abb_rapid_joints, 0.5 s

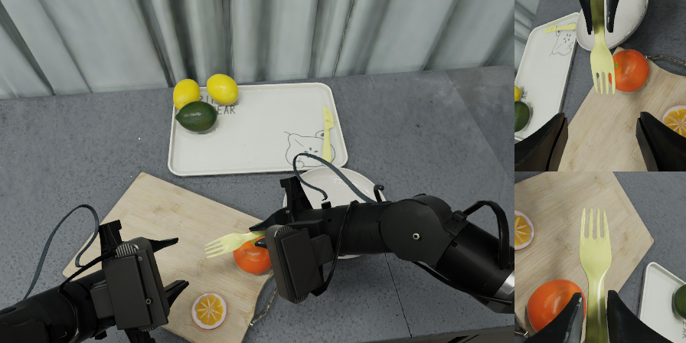R joints 37 82 -66 37 37 -99, 258 13 159, 34 70 -63, 76 20 62, 12. L joints -18 52 -51 -29 48 84, 213 129 185, 57 -57 -59, -79 -17 -60, 45. Camera 16 40 638, 59 -5 -81, -8 -100 0
T_ROB_R: MoveAbsJ [37.0,81.8,-66.3,37.4,36.6,-99.1], vmax, fine, tool0;
T_ROB_R: g_MoveTo 11.7;
T_ROB_L: MoveAbsJ [-17.6,51.7,-51.1,-28.7,47.6,83.9], vmax, fine, tool0;
T_ROB_L: g_MoveTo 45.0;

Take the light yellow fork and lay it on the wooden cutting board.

T_ROB_R: MoveAbsJ [37.1,83.4,-66.8,40.5,37.7,-99.2], vmax, fine, tool0;
T_ROB_R: g_MoveTo 0.0;
T_ROB_L: MoveAbsJ [-17.6,51.5,-52.4,-31.2,49.8,83.3], vmax, fine, tool0;
T_ROB_L: g_MoveTo 44.4;
